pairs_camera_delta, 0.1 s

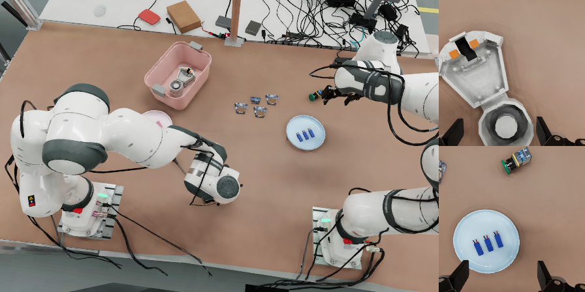R 483 -178 1077, -1 41 91, 100 4 0, 85. L -1 212 1106, -8 25 96, 92 -36 17, 89. Camera 1122, 2 -41 -91

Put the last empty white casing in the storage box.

R: position x=+0 y=+0 z=+0 grip=+1 | L: position x=+8 y=+4 z=+8 rotation rx=+0.1 ry=-0.1 rz=-0.1 grip=-4
